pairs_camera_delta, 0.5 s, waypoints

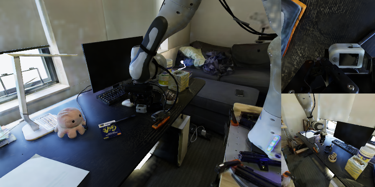R 7 84 844, 3 89 46, -97 -8 23, 61. Camera 506, -5 -90 -44

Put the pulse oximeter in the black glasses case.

position x=+46 y=-43 z=+70 rotation rx=-1.6 ry=-11.6 rz=-7.1 grip=-40
